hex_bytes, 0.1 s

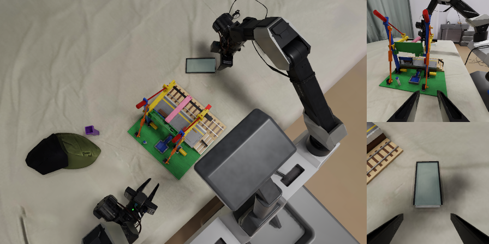R 150 989 472, -22 97 0, 4 1 100, 74. L -107 927 -25, 46 54 71, 84 0 -54, 29. Camera 1060, 0 98 21, 100 0 0

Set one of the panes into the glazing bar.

7FB7F8822800800800370800800800800800800B2B
